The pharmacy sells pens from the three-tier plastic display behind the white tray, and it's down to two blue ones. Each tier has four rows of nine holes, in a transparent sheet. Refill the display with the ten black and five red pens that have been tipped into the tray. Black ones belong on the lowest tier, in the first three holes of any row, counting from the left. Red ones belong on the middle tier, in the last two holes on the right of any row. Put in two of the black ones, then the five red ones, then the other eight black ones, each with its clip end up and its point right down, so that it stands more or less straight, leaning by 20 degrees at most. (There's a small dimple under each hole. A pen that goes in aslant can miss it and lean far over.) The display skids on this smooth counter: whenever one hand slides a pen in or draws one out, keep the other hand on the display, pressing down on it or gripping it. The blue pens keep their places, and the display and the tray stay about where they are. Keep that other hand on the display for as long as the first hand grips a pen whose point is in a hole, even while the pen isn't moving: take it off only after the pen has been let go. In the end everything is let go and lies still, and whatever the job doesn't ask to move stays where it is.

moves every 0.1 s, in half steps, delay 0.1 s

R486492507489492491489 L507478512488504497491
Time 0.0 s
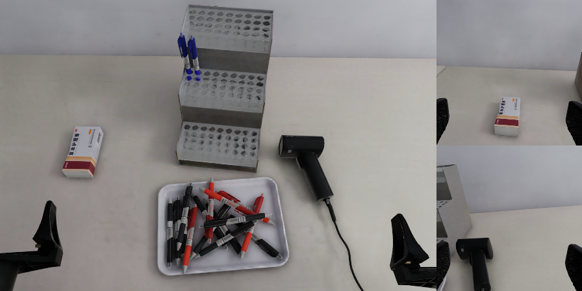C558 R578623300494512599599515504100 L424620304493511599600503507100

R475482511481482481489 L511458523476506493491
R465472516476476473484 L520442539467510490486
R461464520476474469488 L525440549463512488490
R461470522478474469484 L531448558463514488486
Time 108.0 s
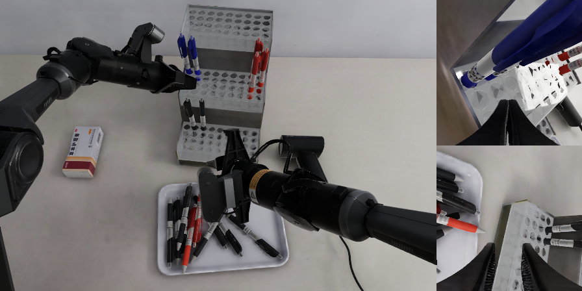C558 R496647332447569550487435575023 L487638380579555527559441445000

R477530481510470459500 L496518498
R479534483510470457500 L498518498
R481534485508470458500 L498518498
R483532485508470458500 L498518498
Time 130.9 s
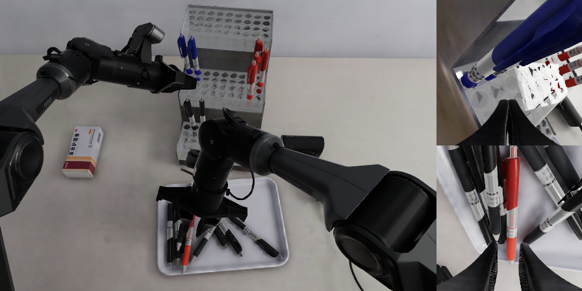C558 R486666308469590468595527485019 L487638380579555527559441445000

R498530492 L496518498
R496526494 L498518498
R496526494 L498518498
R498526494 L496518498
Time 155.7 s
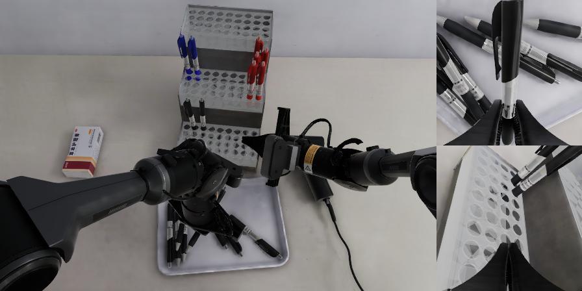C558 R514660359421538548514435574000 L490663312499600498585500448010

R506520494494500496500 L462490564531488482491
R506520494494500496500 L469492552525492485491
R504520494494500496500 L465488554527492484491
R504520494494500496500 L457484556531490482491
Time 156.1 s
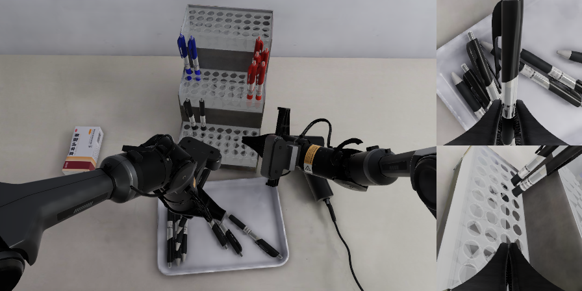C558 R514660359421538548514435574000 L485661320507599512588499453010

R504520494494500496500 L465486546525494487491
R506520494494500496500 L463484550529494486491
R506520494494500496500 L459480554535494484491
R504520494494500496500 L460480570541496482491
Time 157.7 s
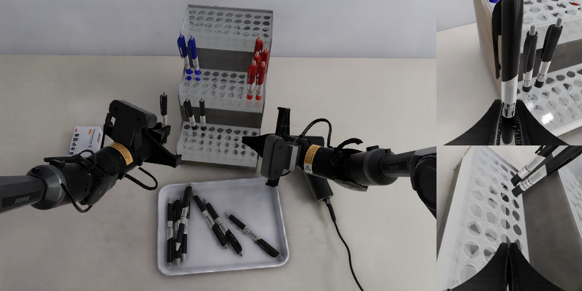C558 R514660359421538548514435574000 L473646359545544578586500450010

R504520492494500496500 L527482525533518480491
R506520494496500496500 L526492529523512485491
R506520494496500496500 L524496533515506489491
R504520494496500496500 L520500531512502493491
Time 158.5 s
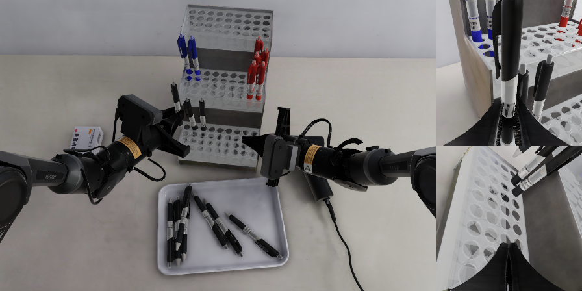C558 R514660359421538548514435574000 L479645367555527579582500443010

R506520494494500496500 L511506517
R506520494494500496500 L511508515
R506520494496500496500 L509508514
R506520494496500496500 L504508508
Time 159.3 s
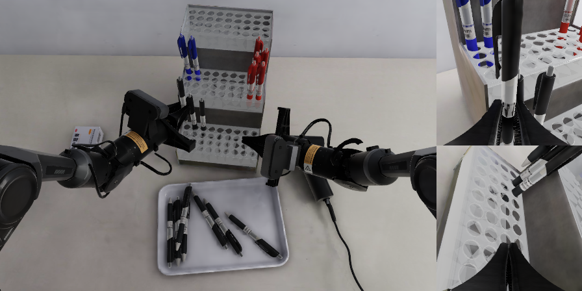C558 R514660359421538548514435574000 L482645370555526579582500443010

R506520494496500494500 L498506502
R506520494496500496500
R506520494496500494500
R506520494496500494500
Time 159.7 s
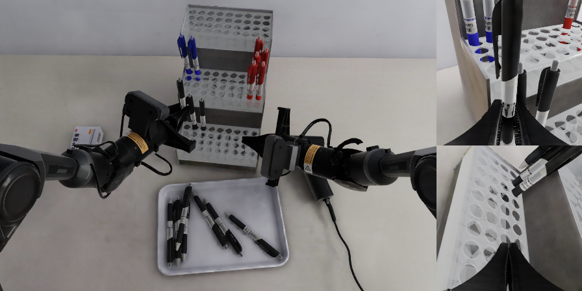C558 R514660359421538548514435574000 L481646370555527579582500443010

R506520494496500496500
R506520494496500494500
R506520492496500494500
R506520494496500494500
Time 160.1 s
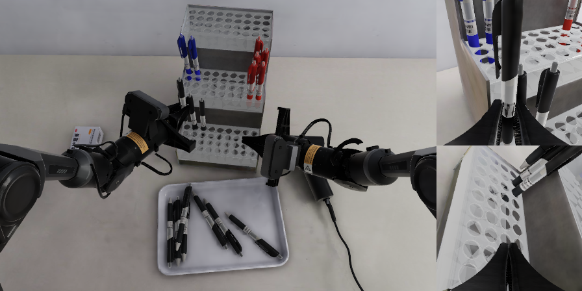C558 R514660359421538548514435574000 L482646370555526579582500443010

R506520494496500494500
R506520494496500496500
R506520494494500494500 L500508498
R506520492496500494500 L498514498
R506520494496500496500 L498522498
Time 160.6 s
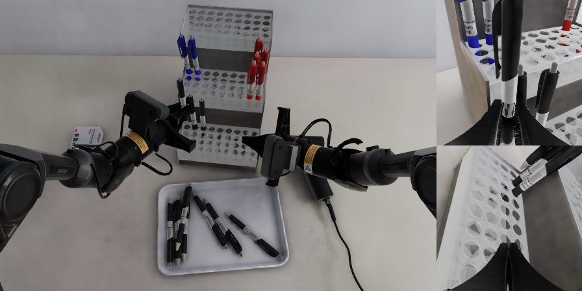C558 R514660359421538548514435574000 L482646370555525579582500443010

R506520494494500496500 L498528496
R506520494496500494500 L496534498
R506520494496500494500 L496536496
R506520494496500496500 L496538496
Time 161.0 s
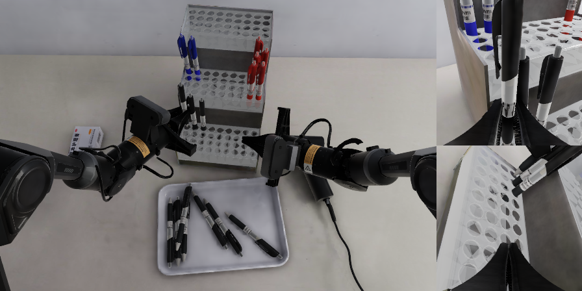C558 R514660359421538548514435574000 L482651370555525579582500443010

R506520494496500496500 L496536498
R506520494496500494500 L498530498
R504520492496500494500 L498524498
R504520492496500496500 L498520498
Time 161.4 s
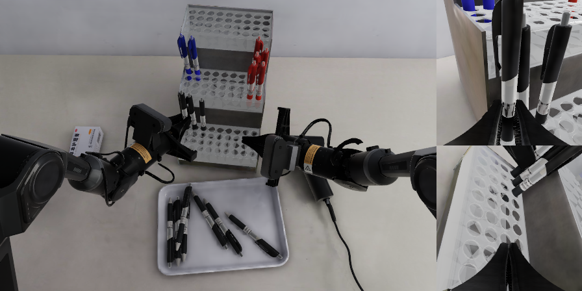C558 R514660359421538548514435574000 L481656370555526579582500443010

R506520494496500494500 L498518498
R506520494496500494500 L498518498
R506520494494500496500 L498518498
R506520494494500496500 L500514500
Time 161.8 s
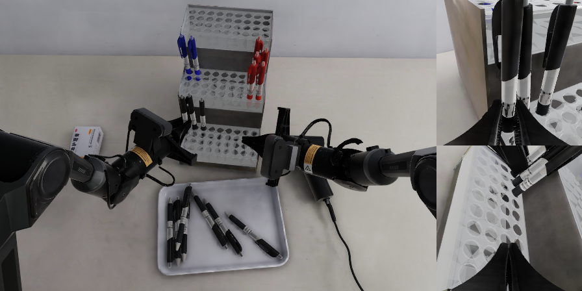C558 R514660359421538548514435574000 L481659370555526579582500443010

R506520494494500496500 L498508500
R506520494494500496500
R504520494494500496500
R504520492494500496500
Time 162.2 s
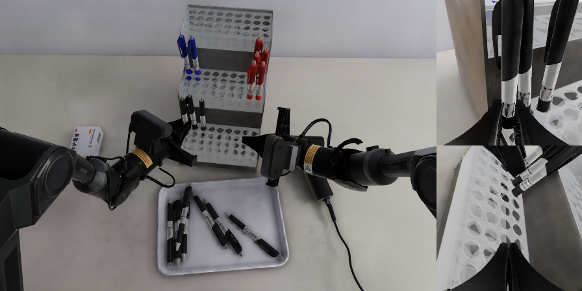C558 R514660359421538548514435574000 L481659370555525579582500443010

R504520492494500496500
R506520494494500496500
R506520494496500496500
R506518494496500496500
R504520492494500496500
R504520492494500494500
R506520494494500496500
R506520494494500496500
R506520494494500496500
R504520492494500496500 L500502500500500502514
R504520494494500496500 L500502500500500502509
R504520492494500496500 L500502500500500502505
R506520494494500496500
R506520494496500496500
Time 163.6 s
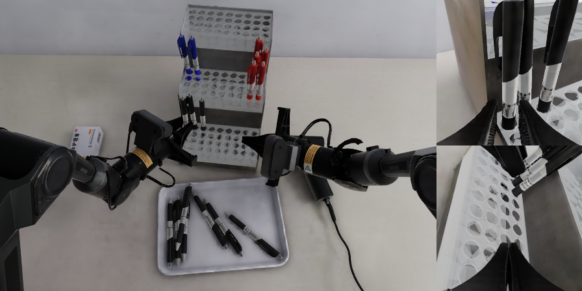C558 R514660359421538548514435574000 L481659370555525580582501443018

R506520494496500496500
R504520492494500496500 L489500487
R504520492496500494500 L480498473498500498500
R504520492496500494500 L471494456498500500500
R506520494494500496500 L467490448
R506520494494500494500 L481474447503506512500
R506520494496500494500 L495460448505510520500
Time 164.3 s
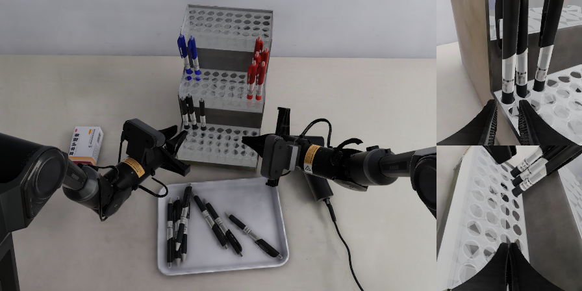C558 R514660359421538548514435574000 L477660363554528579582501443018

R504506498498500498500 L513446449508514530500
R502494502500500500500 L525440451508518538500
R502488500 L529440444508520542500
R502482500 L523444441506520542500
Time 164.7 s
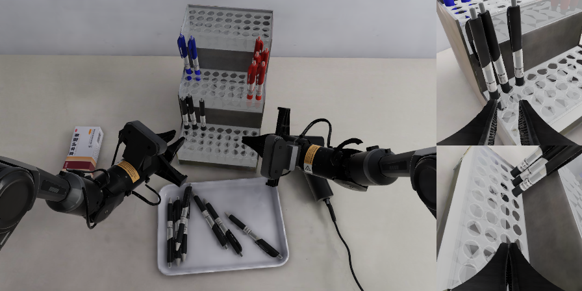C558 R514660359421538548514435574000 L479652356555535576576517437018

R504470500 L521456441504520542500
R504456500 L523466445504520542500
R524442495 L531486454500522542500
R542428494504498502500 L536500462498522540500
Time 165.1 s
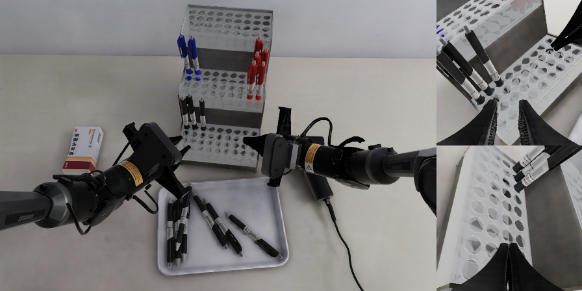C558 R515661357423543547512438577000 L483646345553549569558537428018

R562420491506498504500 L537502474498520534500
R572414492508498506500 L535496478500518528500
R570418490508496506500 L531492482499516524500
R540428494510494507500 L533492478499518526500
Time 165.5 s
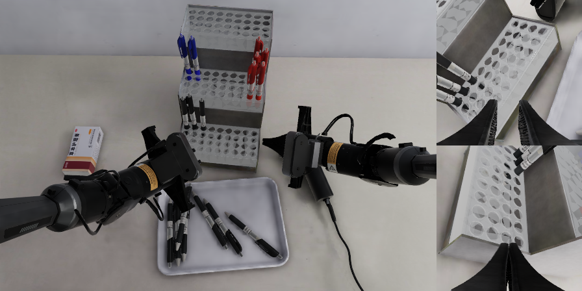C558 R528657355426548547511440579000 L489649341550562561541545421018

R510434497513494509500 L536492472500520530500
R492440500513494511500 L538490464500526534505
R488440503513494511500 L536488462500526536505
R486440503513494511500 L534486458498526534500
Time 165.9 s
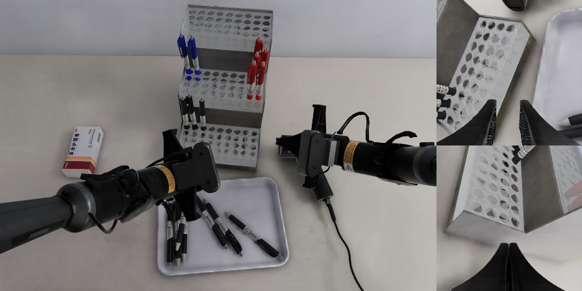C558 R531656355426549546511441580000 L494651335544573553521549415022

R486440503513494511500 L530484456498528534500
R488450503513494509500 L527482450498528534500
R492468504508496506500 L525480449498528532500
R496482504 L521478447498528532500
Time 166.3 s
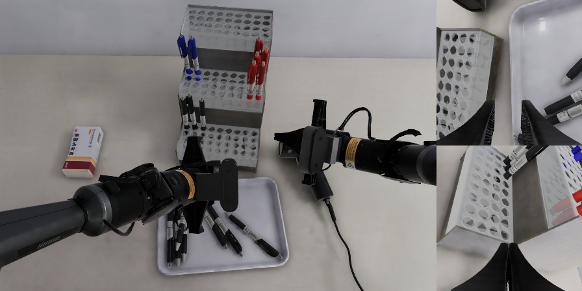C558 R530650354423543546512438577000 L499651327536583544496548412022

R498492504 L519474447498528534500
R500496504 L521480453498528534500
L524488461496526534500
L531506474492524537500
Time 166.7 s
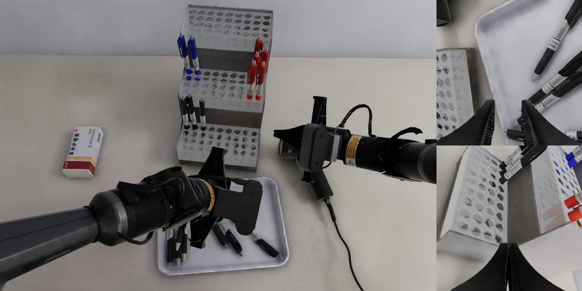C558 R529649355422542547512437577000 L502649320527589537474544414022

L537524482490524539500
L539534484488522539500
L539538482488522539500
L535536480488520537500
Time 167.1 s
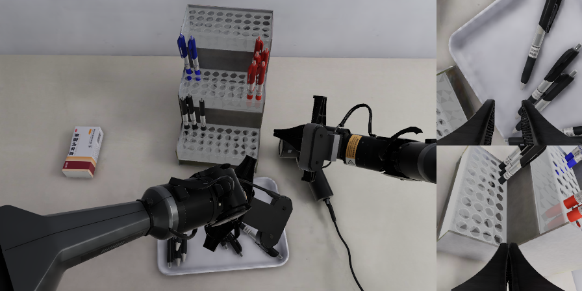C558 R529649355422542547512437577000 L510654317509596528451529418022

L527530480490516533500
L521522481491514527500
L511510487495508516500
L509508489495506512500
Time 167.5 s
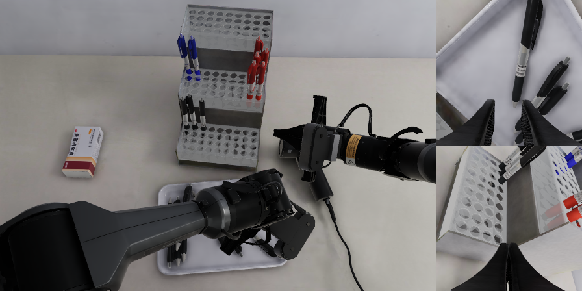C558 R529649355422542547512437577000 L514660314496597523441517421022

L509506489495506510500
L509506487495506510500
L509506487497506510500
L509506489497506510500
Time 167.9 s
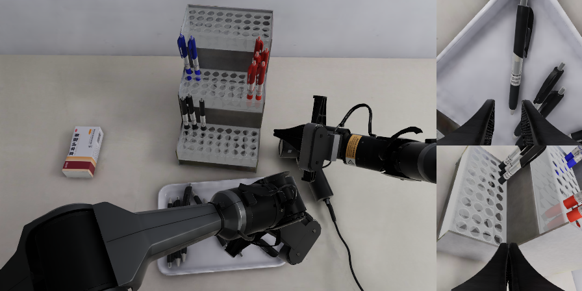C558 R529649355422542547512437577000 L516662313490597520437510423022

L509506489497506510500
L507504490497504510500
L504500492498502506500
L502496496
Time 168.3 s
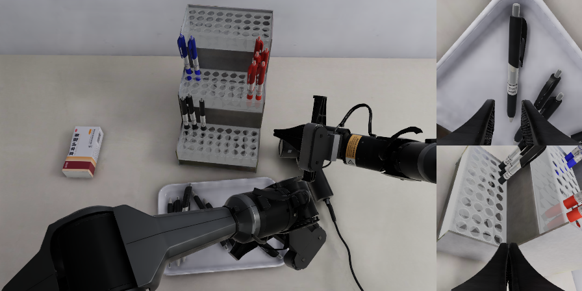C558 R529649355422542547512437577000 L517664311485597519434505425022

L500492498
L502492498
L502492498
L500492498
L500494498
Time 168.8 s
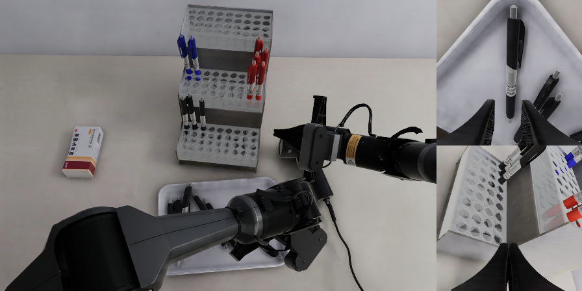C558 R529649355422542547512437577000 L517664311485597519434504425022

L500494500
L502494500
L502494500
L502496500
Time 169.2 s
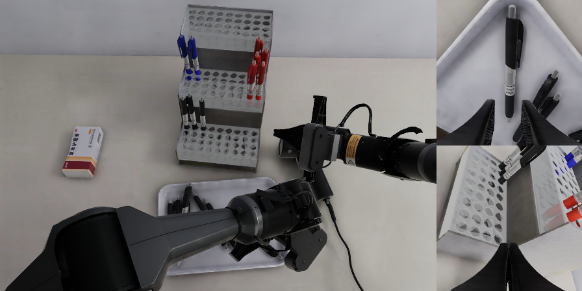C558 R529649355422542547512437577000 L517664311485597519434504425022

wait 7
L498520500498498502500
L496540500496498506500
L496554502496498506500
L496560504496498506500
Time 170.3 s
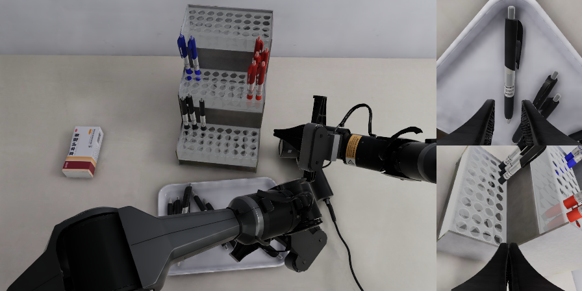C558 R529649355422542547512437577000 L516666311483597518434502425022

L496552504
L498546506
L496540506
L492538504
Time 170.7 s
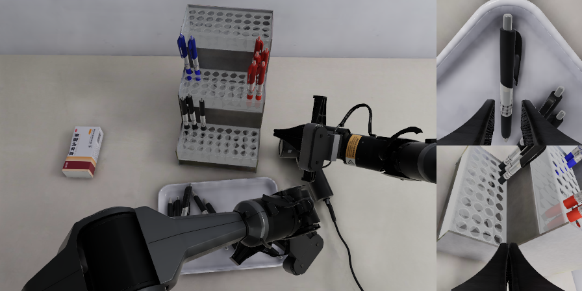C558 R529649355422542547512437577000 L516672311482597517434501425022

L492528504
L492522506
L492518506
L492516506
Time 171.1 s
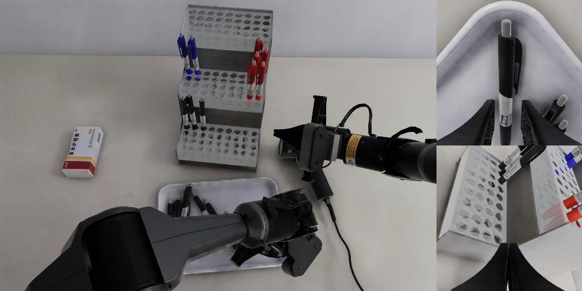C558 R529649355422542547512437577000 L516674310482597517434501425022

L492516504
L492516504
L492514504
L494508504
L498502504500500502478
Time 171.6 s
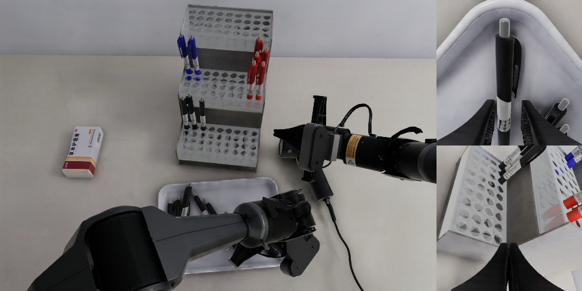C558 R529649355422542547512437577000 L516676311481597516434500425022

L498502502500500502478
L500502502500500502490
L500502502500500500491
L500502502500500500491
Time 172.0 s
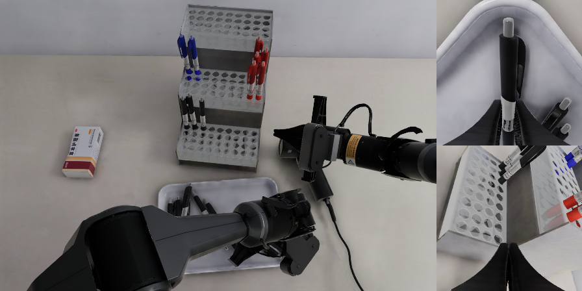C558 R529649355422542547512437577000 L516676311481597516434500425010

L500488500
L500474500
L500452500
L498434498
L500442498
L502456498
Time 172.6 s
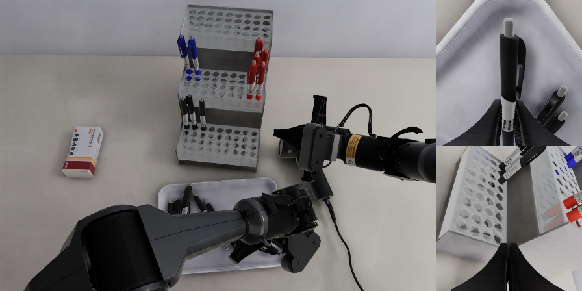C558 R529649355422542547512437577000 L515671312480597516435500424010

L502472496
L502478496
L502478496
L504478496
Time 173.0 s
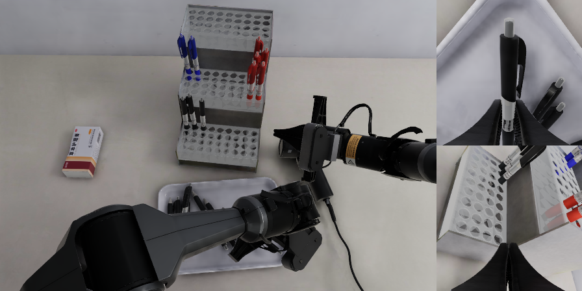C558 R529649355422542547512437577000 L515670312480597517435500424010

L504482496
L504488496
L502494496
hold
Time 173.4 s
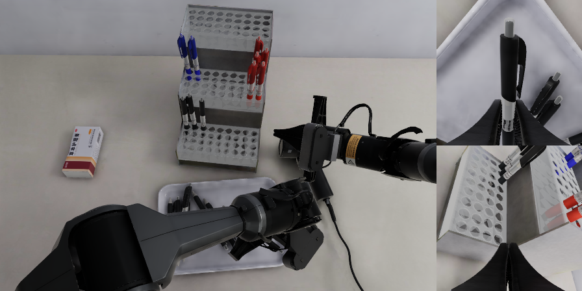C558 R529649355422542547512437577000 L515667312481597517435500424010

hold
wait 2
L497488516505492488491
L494474534511482477491
L491464549516476467491
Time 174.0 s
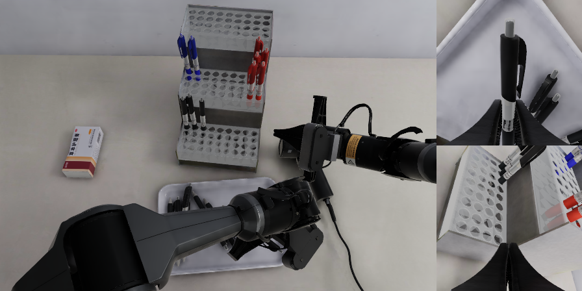C558 R529649355422542547512437577000 L515665312484597517436503423010

L489462557518472461491
L487462555518472461491
L485462555518472461491
L485458553518472461491
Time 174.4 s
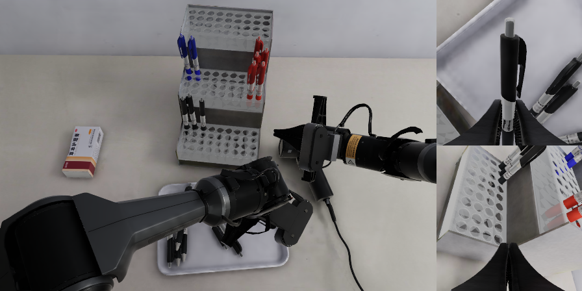C558 R529649355422542547512437577000 L512658320501597524452522415010

L483456551520472461491
R472510504 L482462545518476463491
R444520509 L484468543514478467491
R431526512 L486476537512480471491
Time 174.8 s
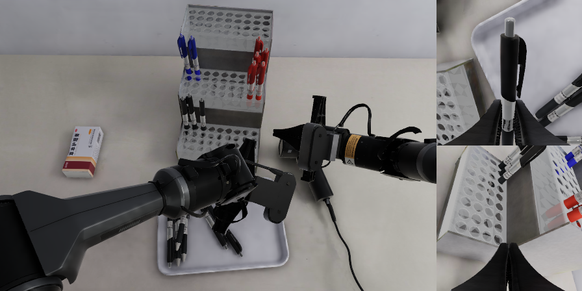C558 R527650356422542547512437577000 L509651327516593534469537412010

R430534510 L482480543512478469491
R438540509 L479484547512474465491
R460540508 L475484553512472461491
R478536507 L473484554512470459491
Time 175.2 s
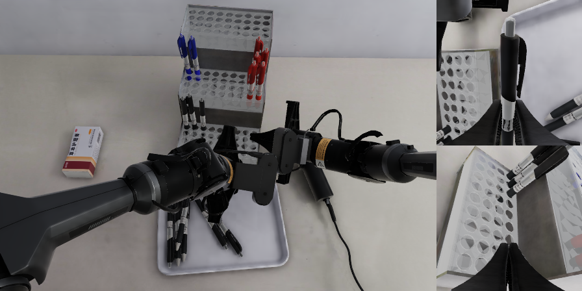C558 R517655356422543546511437577000 L506649332524588540485544412010

R492528504 L473482552512470457491
R496522504 L473480548512472457491
R496516502 L470476544512472457491
R496514500 L468474542512474457491
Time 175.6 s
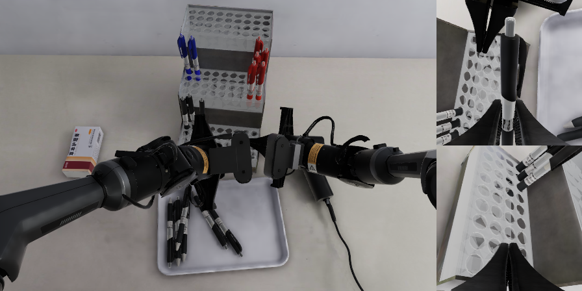C558 R516661357423544547511438577000 L500646340535579551513550414010

R494510500 L466470538512474455491
R496514500 L464468534512476455491
R496520500 L464466528509476453491
R498526498 L463466524509476451491
